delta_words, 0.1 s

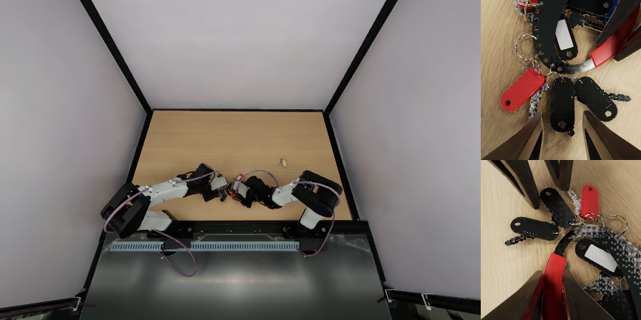R -19 935 330, -73 65 20, 26 0 96, 18. L -110 922 347, 45 88 15, 41 -5 -91, 35. Camera 950, 0 87 50, 100 0 0

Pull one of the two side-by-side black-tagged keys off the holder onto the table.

R right 0 tipaway 0 close 18 L right 2 down 3 cw 3 tipright 1 close 1
